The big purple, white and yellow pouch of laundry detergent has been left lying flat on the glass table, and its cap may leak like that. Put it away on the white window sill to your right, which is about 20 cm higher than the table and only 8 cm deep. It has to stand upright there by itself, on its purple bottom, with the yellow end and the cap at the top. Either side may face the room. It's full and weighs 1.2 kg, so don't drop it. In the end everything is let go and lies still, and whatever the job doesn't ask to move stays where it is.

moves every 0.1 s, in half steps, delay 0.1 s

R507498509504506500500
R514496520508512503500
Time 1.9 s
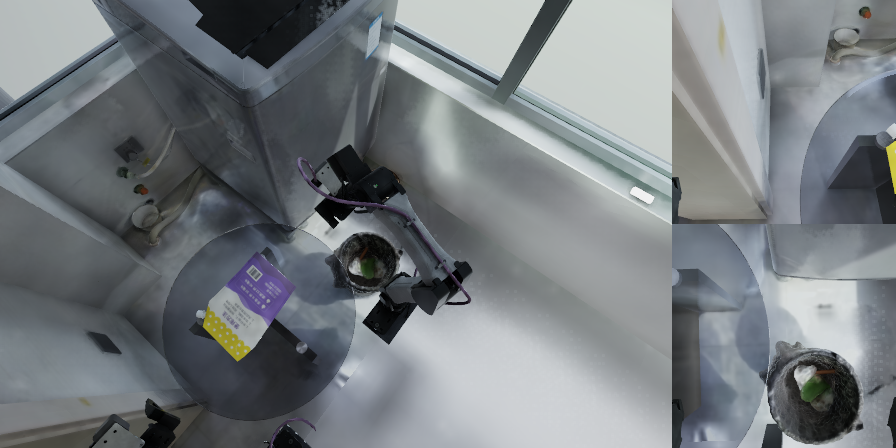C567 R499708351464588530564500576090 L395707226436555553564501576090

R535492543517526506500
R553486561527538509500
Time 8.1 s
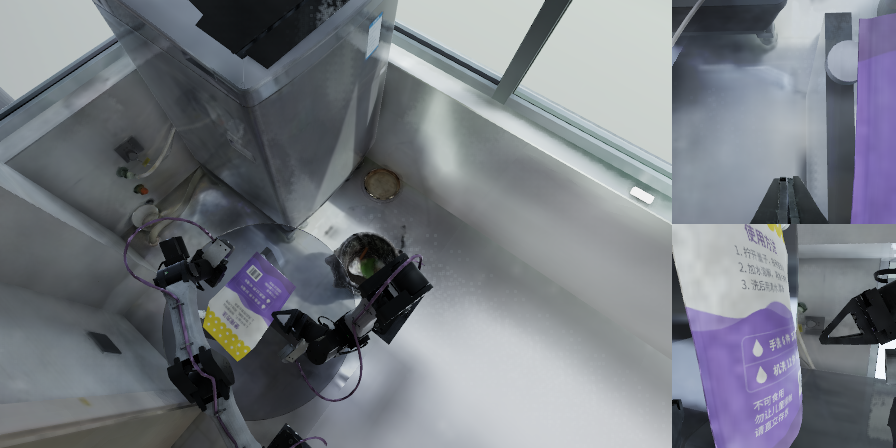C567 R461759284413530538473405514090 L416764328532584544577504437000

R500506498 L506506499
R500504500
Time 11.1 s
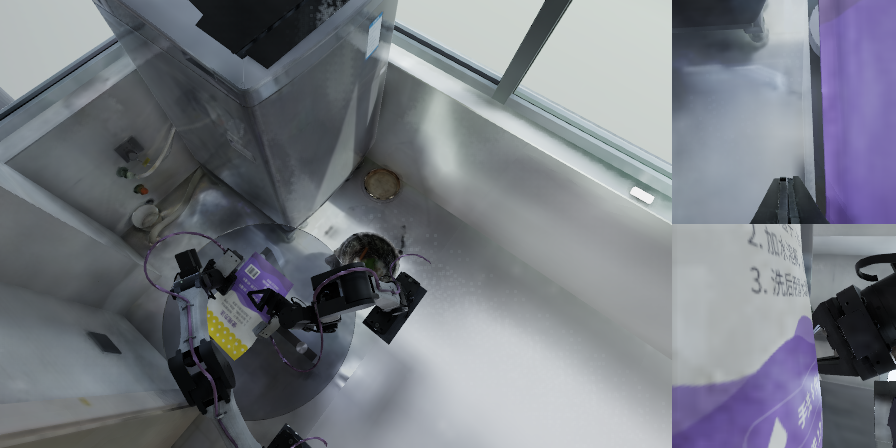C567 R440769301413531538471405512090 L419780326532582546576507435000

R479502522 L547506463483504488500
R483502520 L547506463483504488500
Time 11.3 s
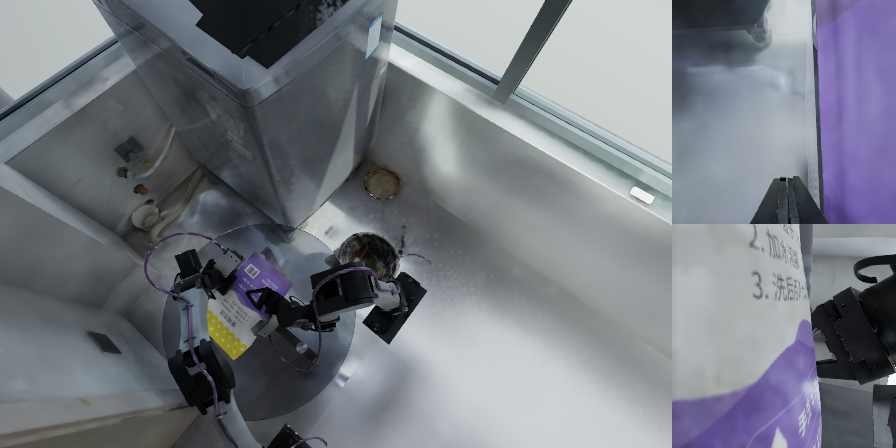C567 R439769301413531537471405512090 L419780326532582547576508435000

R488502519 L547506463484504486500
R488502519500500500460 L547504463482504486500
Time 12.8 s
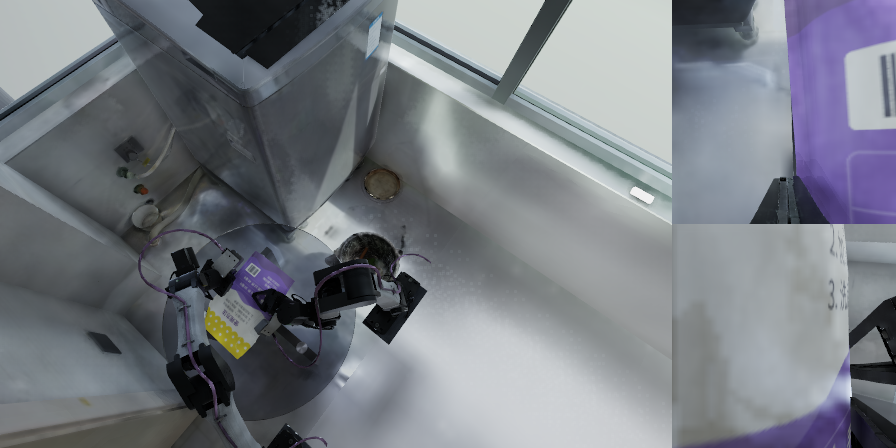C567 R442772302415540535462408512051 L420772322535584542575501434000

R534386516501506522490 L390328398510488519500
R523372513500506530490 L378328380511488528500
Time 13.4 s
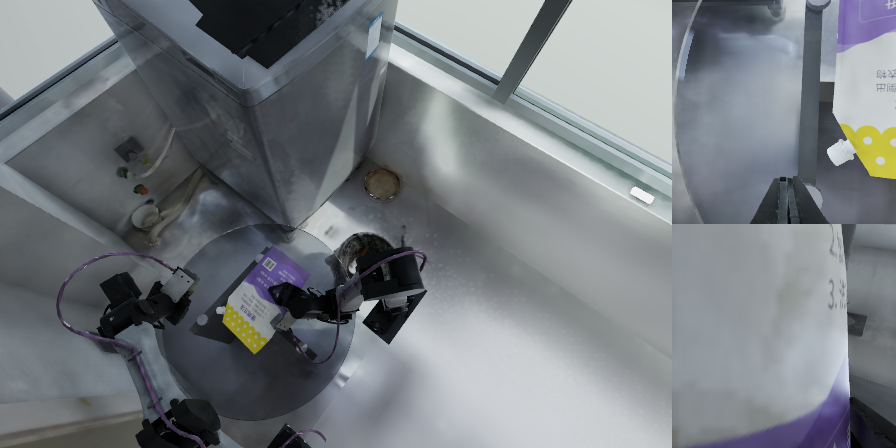C567 R456766306421549536454413518050 L399735295522585548581511442000

R484256548415538620490 L426428396498494532500
R486242551403540633490 L432432401498494534500
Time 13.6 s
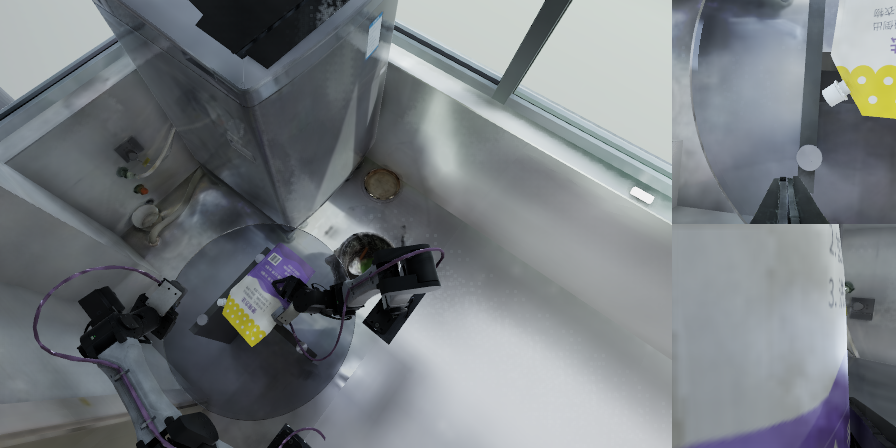C567 R458759310420546537466413535050 L395730287518586547581515443000

R496242550396538638490 L440444416500494530500
R506244549394534640490 L448452431501494528500
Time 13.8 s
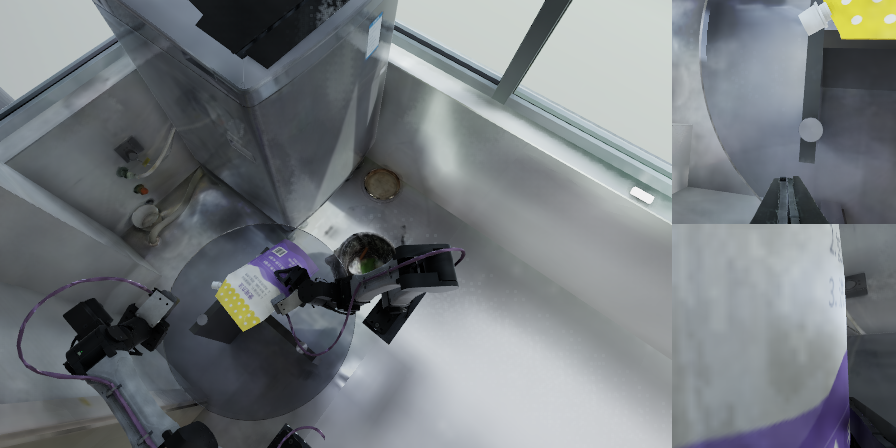C567 R459751315417540539487418556050 L393726280513587547581518444000

R515252542396528640490 L457468456501496524500
R520256537400522639490 L461478475500498520500
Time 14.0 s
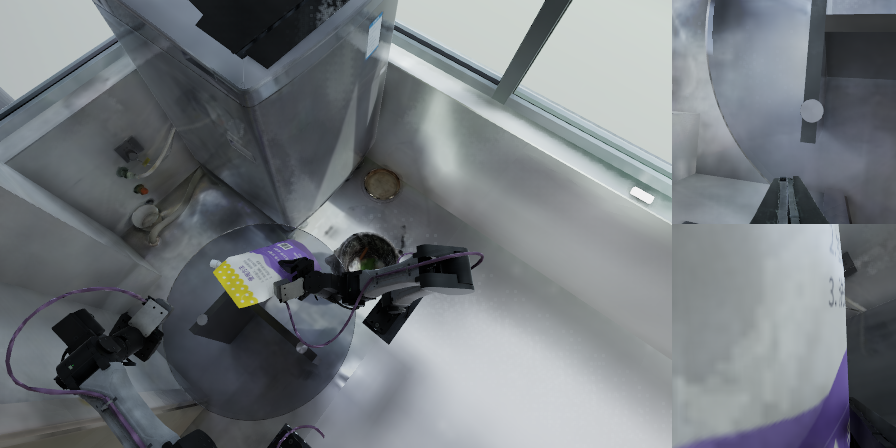C567 R461746318416536541504429570049 L392724278512587547581520444000

R519264529413516634490 L464484485500496516500
R519268523423510632490 L463484487502496516500
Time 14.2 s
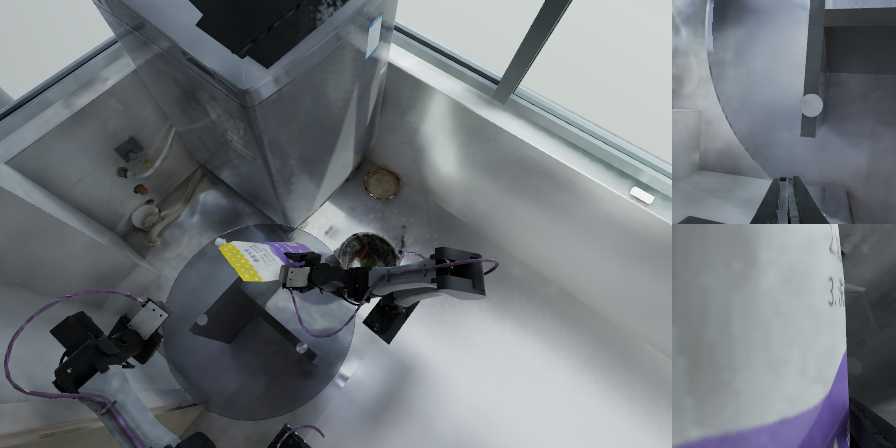C567 R464741321415532543522448583049 L392724277511588547580520443000

R513278512443506620490 L461482491502494516500
R509284505460502612490 L459482491504494517500
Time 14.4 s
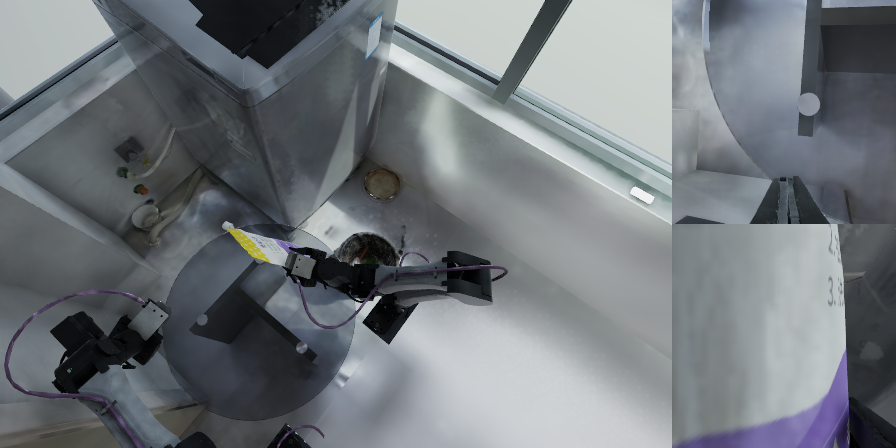C567 R467737324415528544537472589049 L392724276511588546580520443000

R500292498480500600490 L463482493504496517500
R495298495493498592490 L472482499504498513500
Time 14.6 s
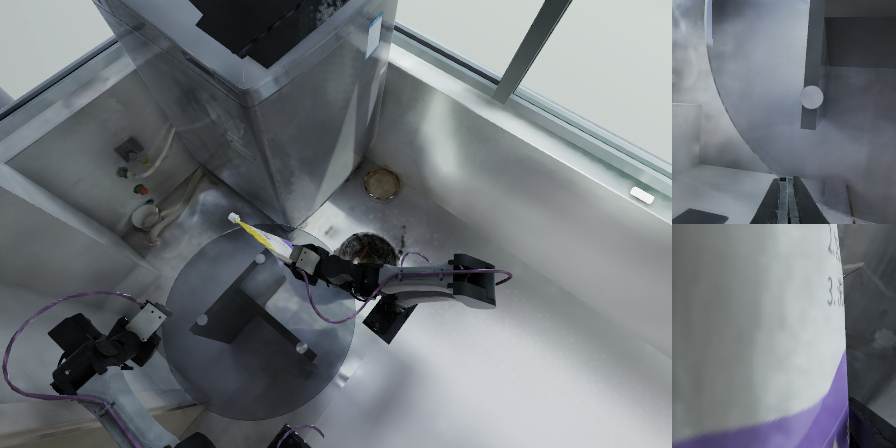C567 R468737324415528544540483590049 L389724275508589546580521444000

R492298497501498589490 L483482504505500511500
R492296497505498587490 L493486505503500506500
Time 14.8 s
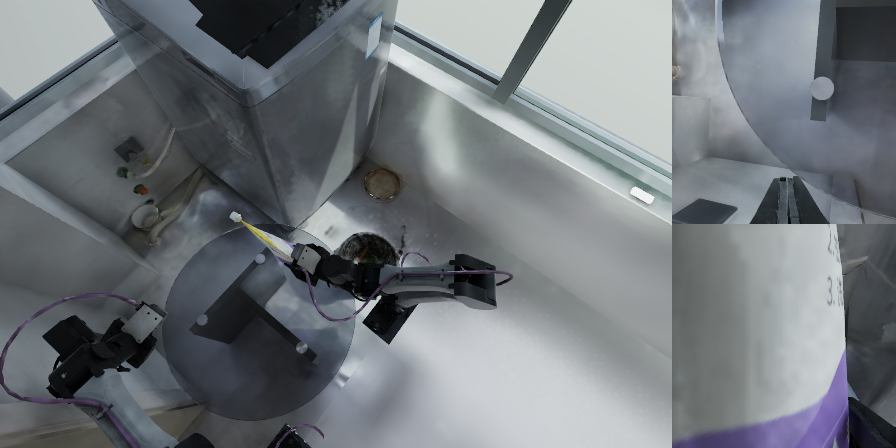C567 R468737324415529543541485590049 L387722275505588547580525445000

R492294499507498588490 L500496502
R492292499510500586490
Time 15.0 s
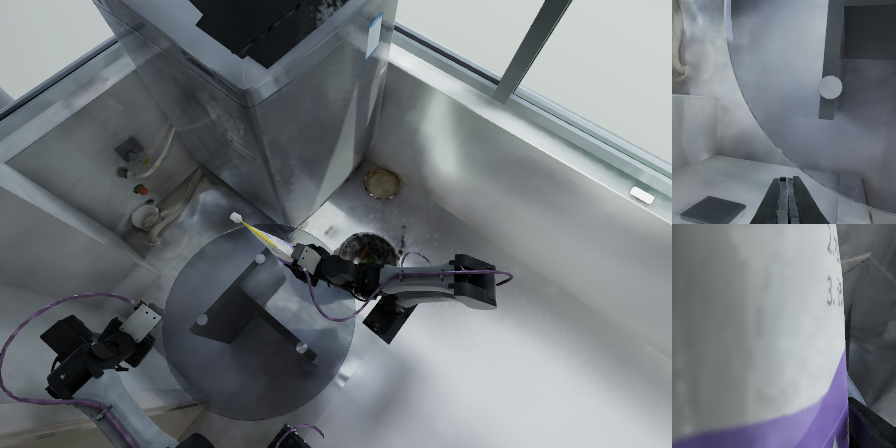C567 R468737324414529543541487590049 L387722275504588547579526445000

R492294501510500586490 L504498500
R492304501512500580490 L504498500
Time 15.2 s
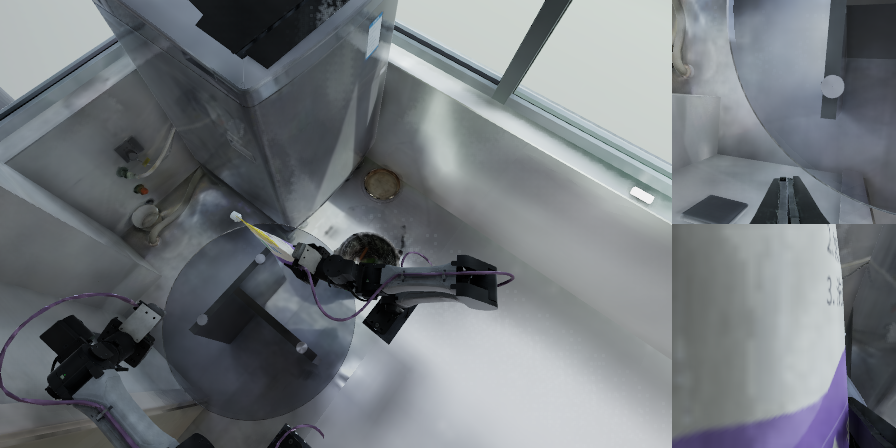C567 R469735324413525543541489590049 L387722275503588547579527445000

R490318501511500574490 L504502500
R488334502512500568490 L504502500
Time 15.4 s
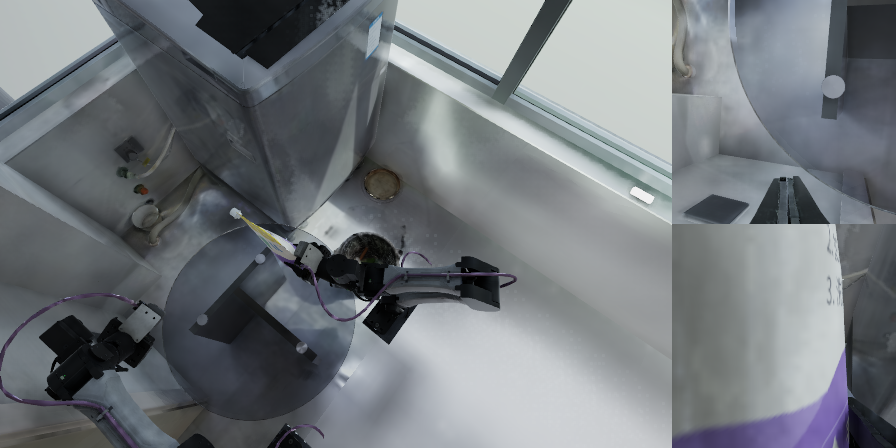C567 R469732324412522543542490590049 L387721275503588548579527445000

R490348501510500564490 L504502500
R492364501511500560490
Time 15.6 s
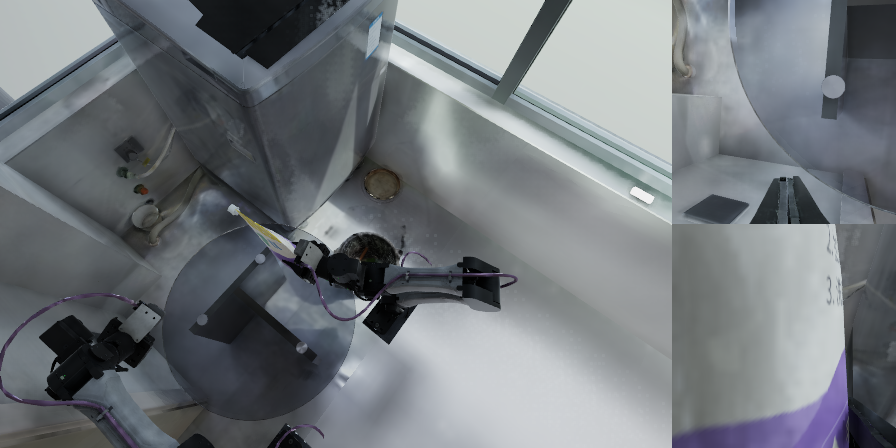C567 R468728324411518543542492590049 L387721275503588548579527445000

R496384500510500552490
R498400500508500545490
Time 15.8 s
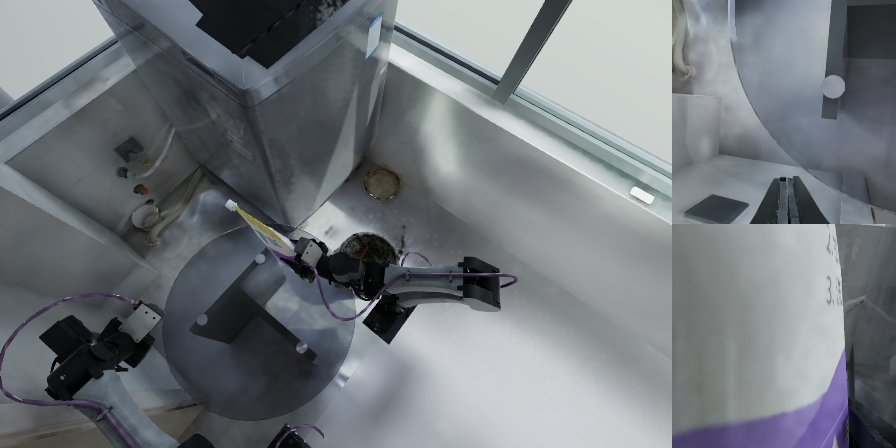C567 R467723324410511543543494590049 L387721275503588548579527445000

R500412500507500539490
R502422500506500537490
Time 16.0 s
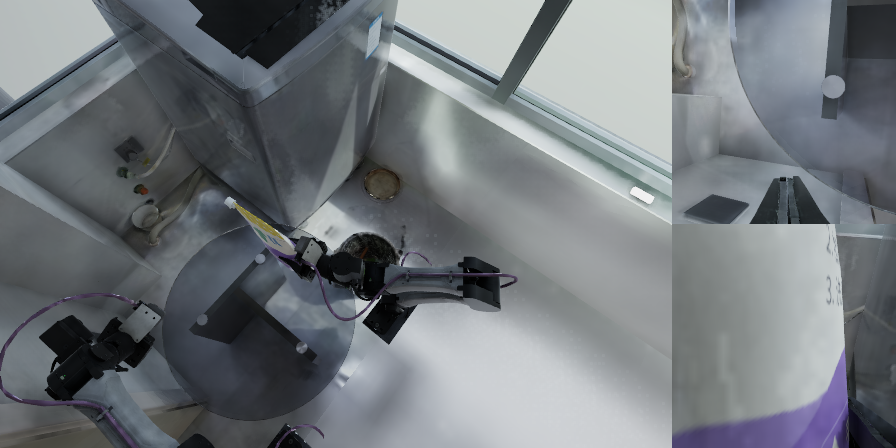C567 R467722324410509543543494590049 L387721275503588548579527445000

R502426500506500535490
R502428500506500533490
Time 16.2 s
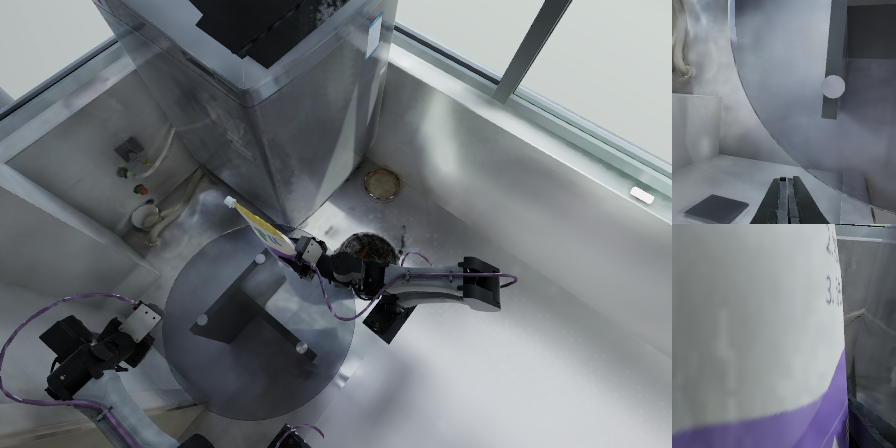C567 R467721324410508543543494590049 L387721275503588548579527445000

R502428500506500533490
R500430500506500533490
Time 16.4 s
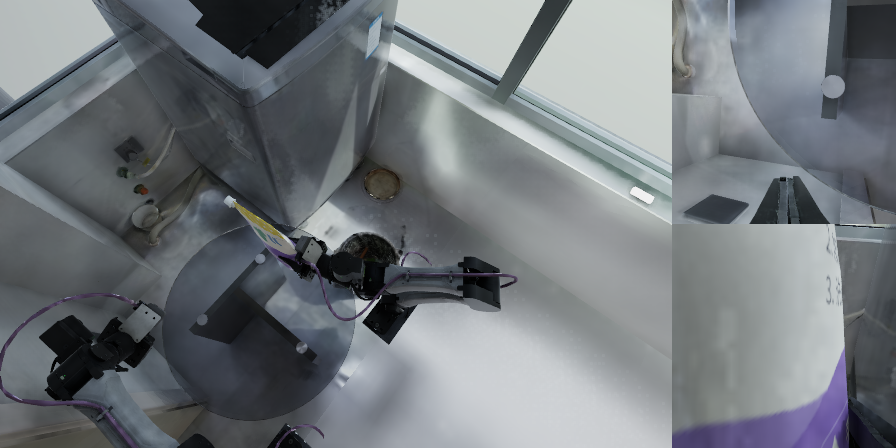C567 R467721324410508543543494590049 L387721275503588547579527445000

R500430500506500533490
R502430500506500533490
R502430500506500533490
R502430500504500533490
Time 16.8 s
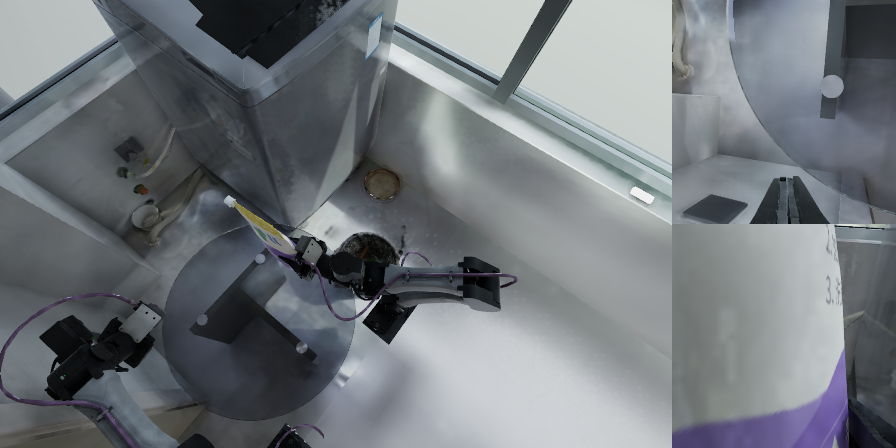C567 R467721324410507543543495590049 L387722275503588547579526445000

R502432500504500531490
R502430500504500533490
R502430500504500533490
R502430500504500533490
R502430500504500531490
R500500500500500500490
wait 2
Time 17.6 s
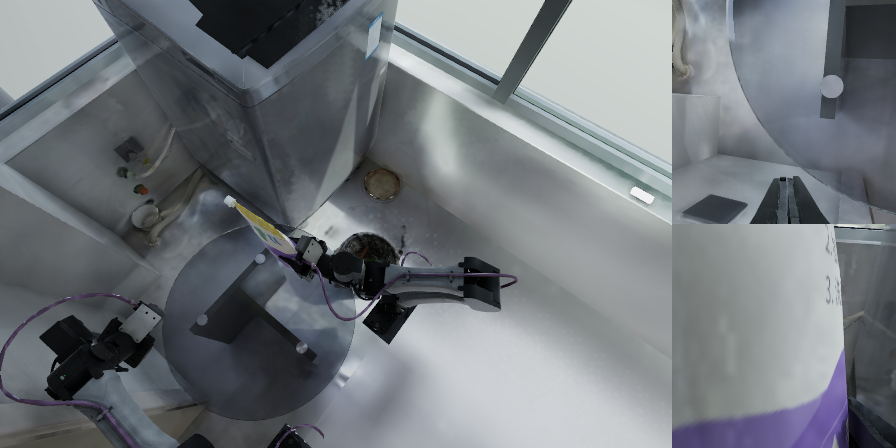C567 R467722324410510543543494590049 L387722275503588547579526445000

R498488500
R496474500502500512490
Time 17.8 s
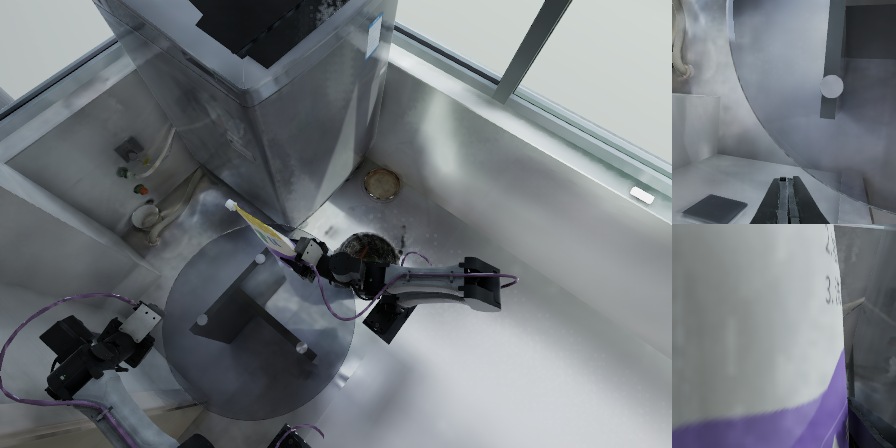C567 R467725324411515543543493590049 L387722275503588547579526445000

R496464501502500516490
R494460501504500519490
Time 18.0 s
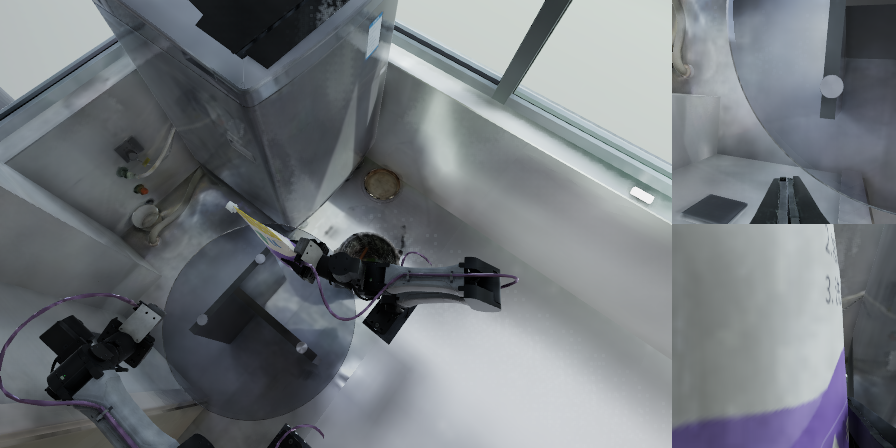C567 R467725324411515543542492590049 L387722275503588547579526445000

R494458501504500521490
R501450508503500523490
R506440515503502527490
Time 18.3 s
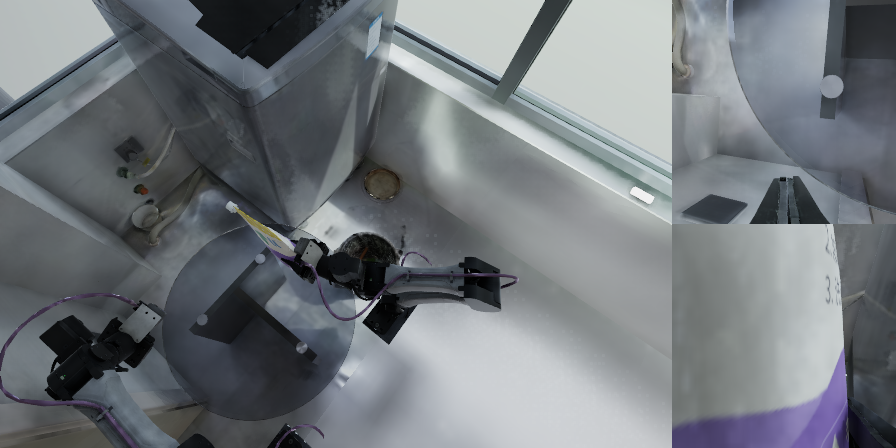C567 R468726324411516543543492590049 L387722275503588547579526445000

R522420531502502532490
R535402541503502539490
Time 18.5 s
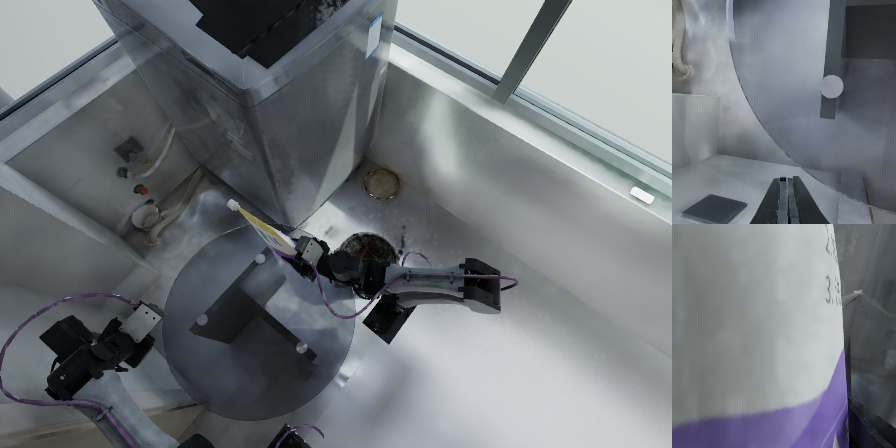C567 R468725326412515544544493590049 L387722275503588547579526445000

R549384546505502543490
R555374543508500545490
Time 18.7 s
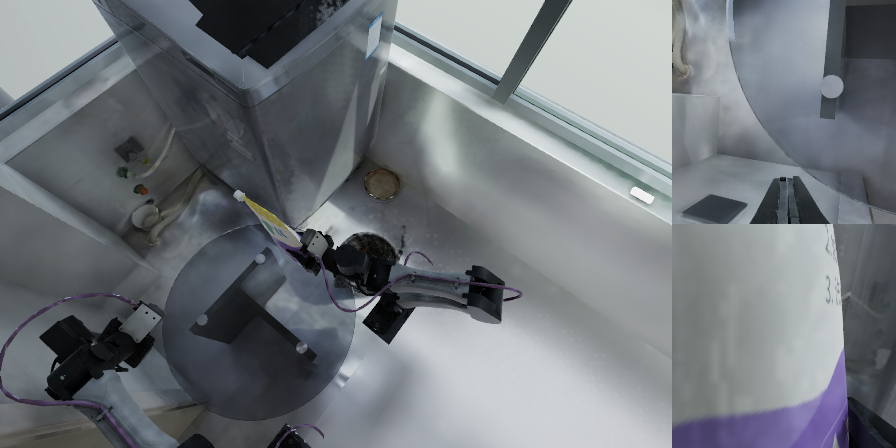C567 R474721333414511549549496587049 L387722275503588547579526445000

R554378533511494544490
R553384525513490540490
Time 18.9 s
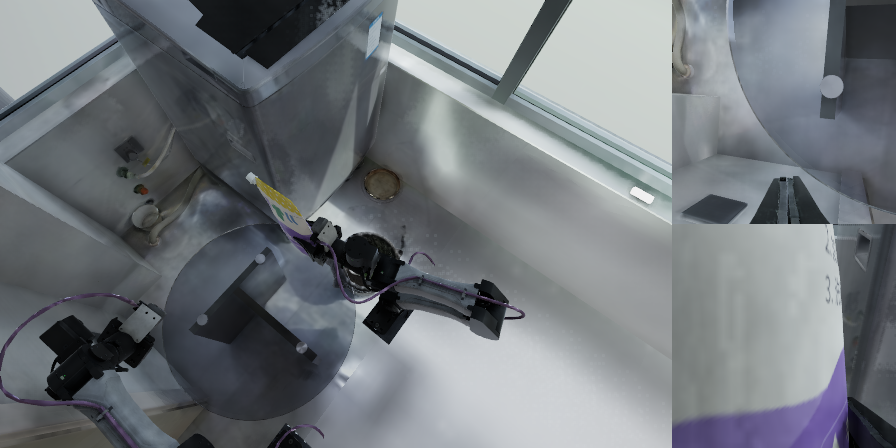C567 R480716339416505554554500584049 L387722275503588547579526445000

R544394520516484536490
R535400514516478532490
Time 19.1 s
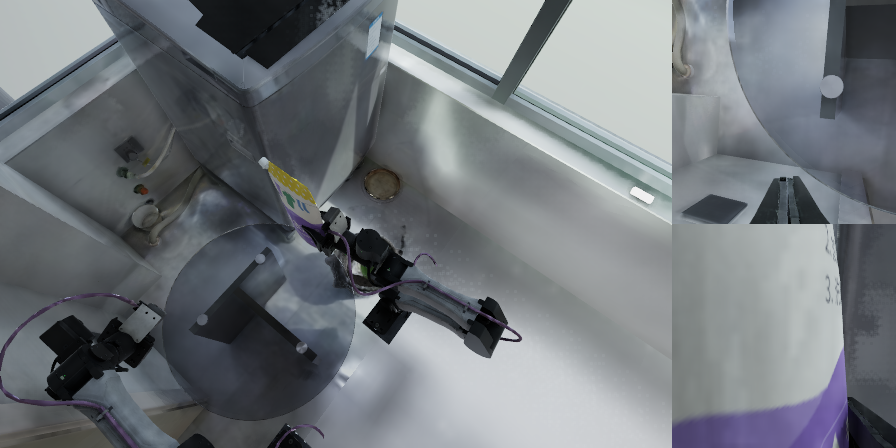C567 R485711344418500557557503582049 L387722275503588547579526445000

R535398514522468531490
R537388513528460532490
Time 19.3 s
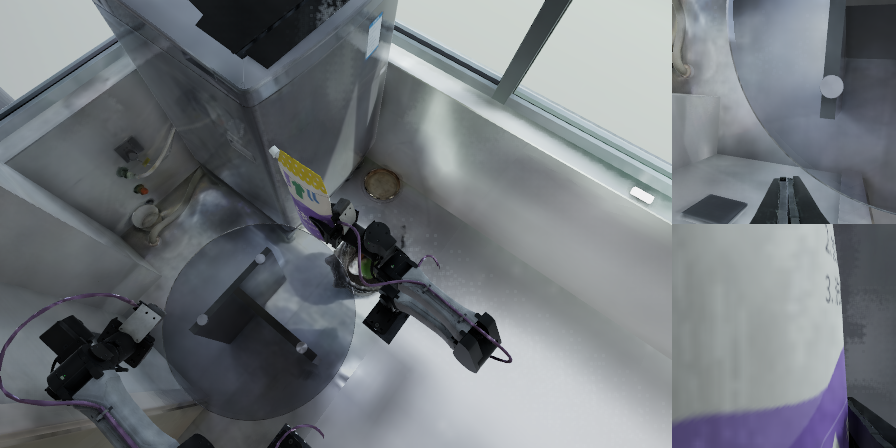C567 R489710348418499557557506582049 L387722275503588547579526445000

R549386514537460527490
R557384509546460522490
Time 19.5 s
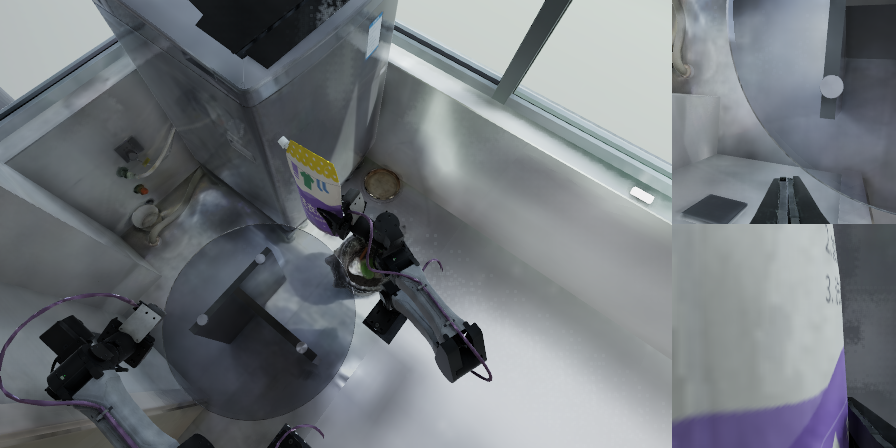C567 R494708354417497556555512583049 L387722275503588547579526445000

R567396514545474514490
R570414523539486507490
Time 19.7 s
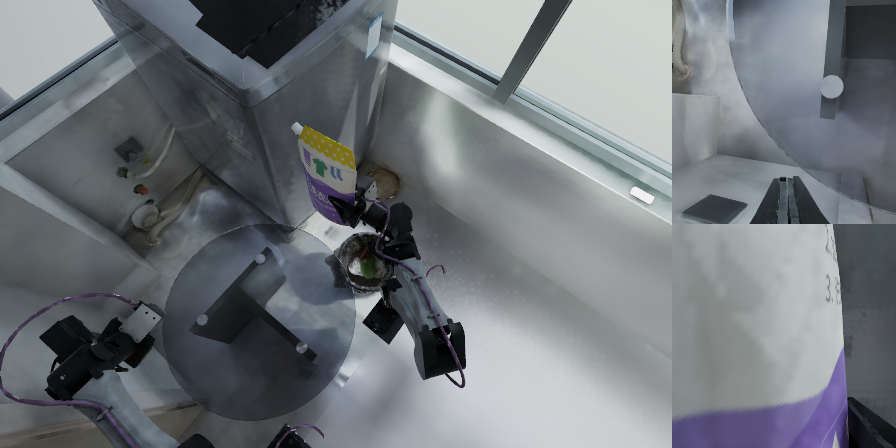C567 R501703360417490555553513584049 L387722275503588547579526445000

R575432546530502502490
R584450571518516502490
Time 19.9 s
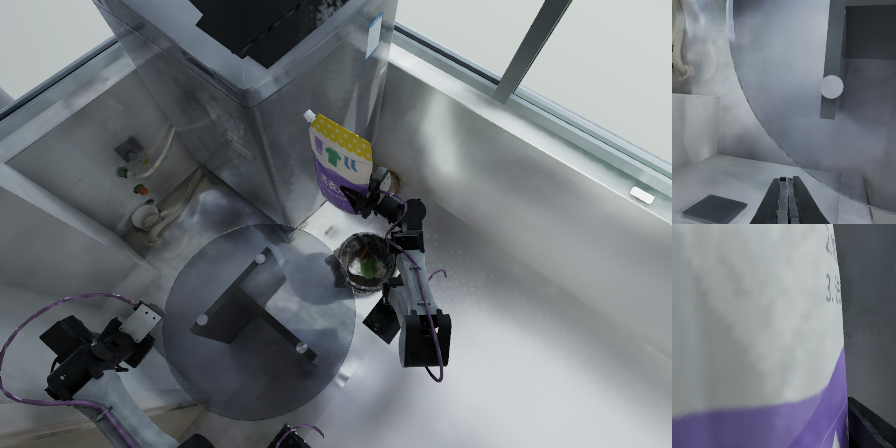C567 R510695364417482553553505585049 L387722275503588547579526445000

R599458597507526505490
R615462615503534508490
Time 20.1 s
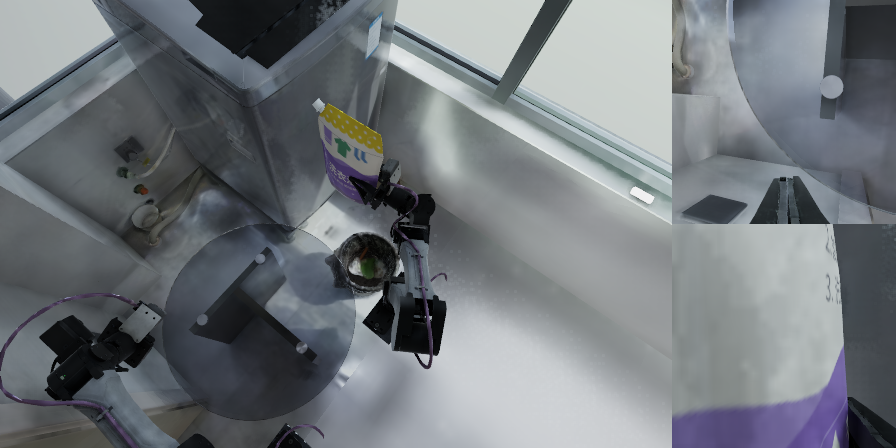C567 R515692369418481554554502584049 L387722275503588547579526445000

R629462627501538510490
R639462632501540512490
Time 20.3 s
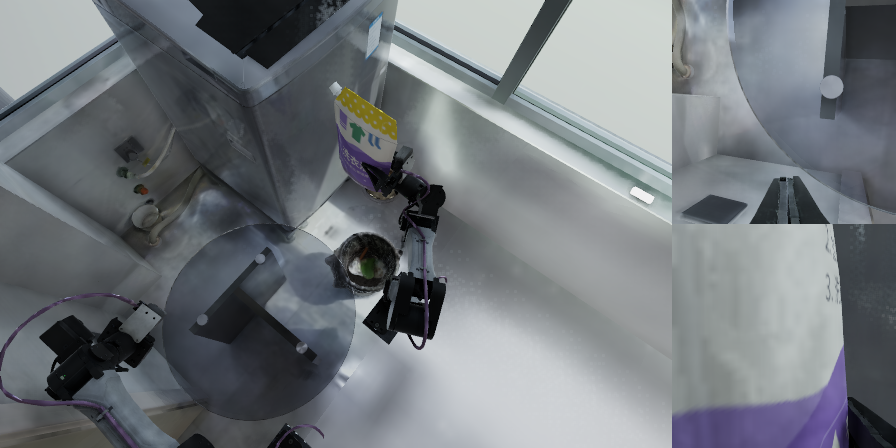C567 R524689377422480559560500580049 L387722275503588547579526445000

R645466629500538514490
R650472627500538514490
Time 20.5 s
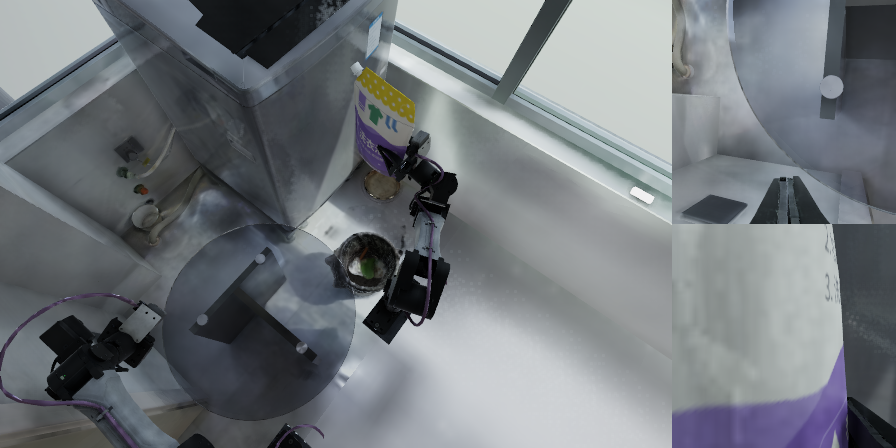C567 R534685387427479565566498575049 L387722275503588547579526445000

R648484623500534516490
R648492621498532518490
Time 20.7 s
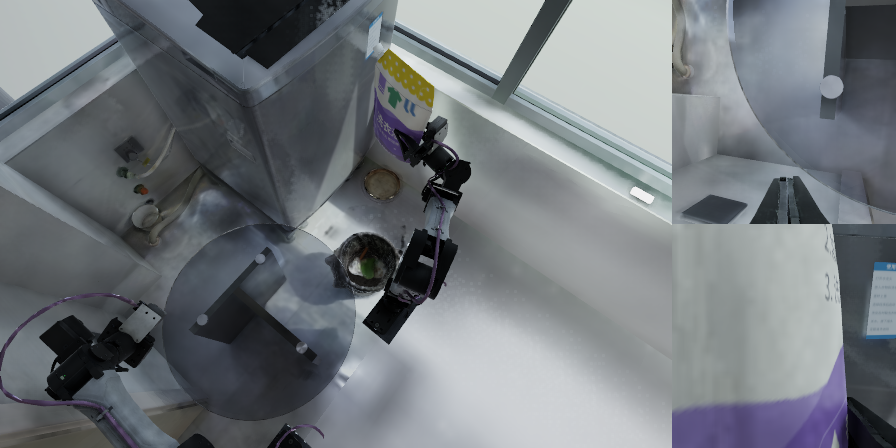C567 R545681396431477569571495570048 L387722275503588547579526445000

R643506616496530520490
R639514612493528521490
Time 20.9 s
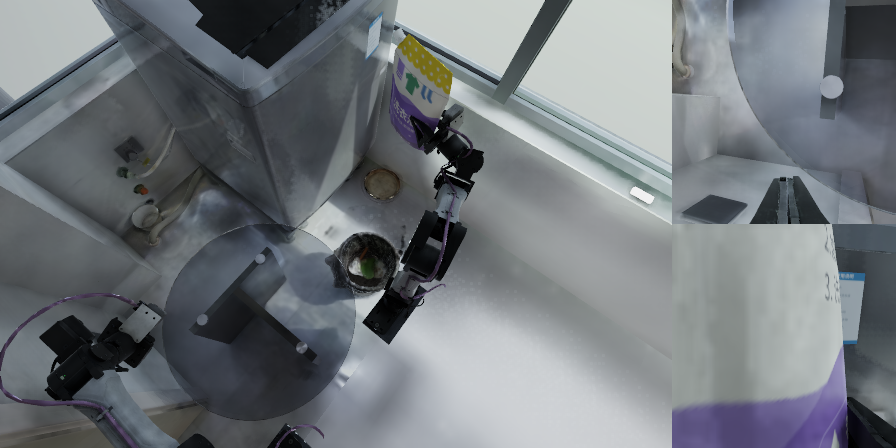C567 R558680407435476572575493565048 L387722275503588547579526445000

R636516607495528524490
R636516607497528526490
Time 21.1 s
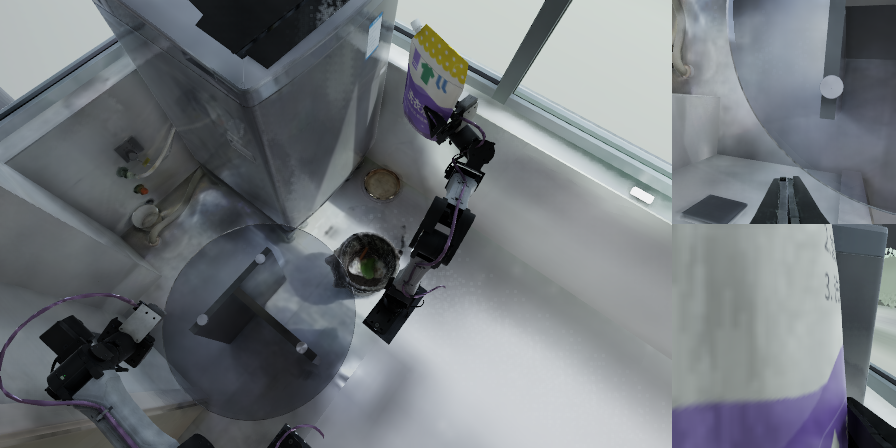C567 R567680415438475574577493563048 L387722275503588547579526445000

R636512603501530528490
R639508602503532529490
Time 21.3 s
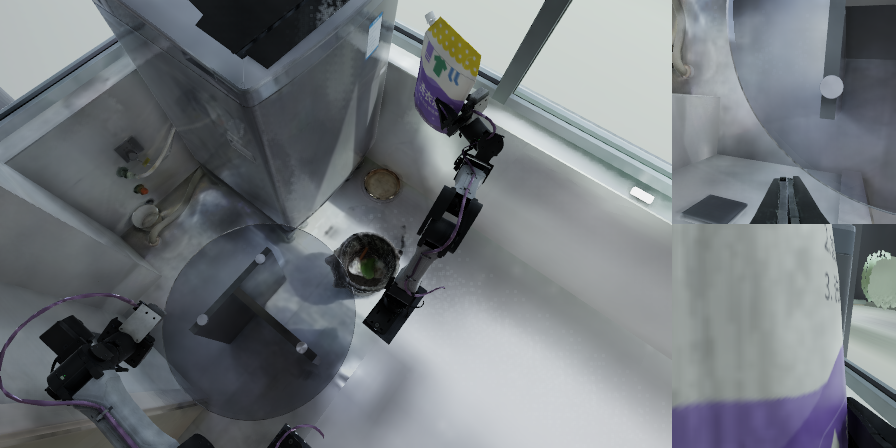C567 R576681422439474575579492561048 L387722275503588547579526445000

R635504595506534531490
R634500591510536531490
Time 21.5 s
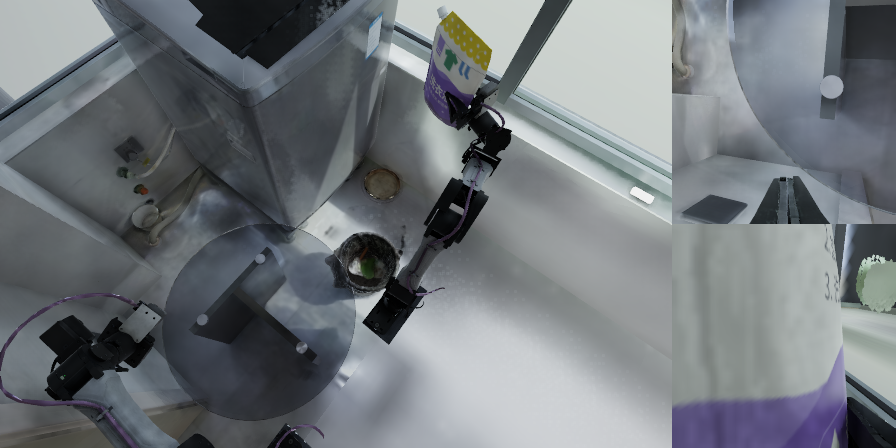C567 R581682427440473576580491560048 L387722275503588547579526445000

R625500584510534531490
R619498579510532531490
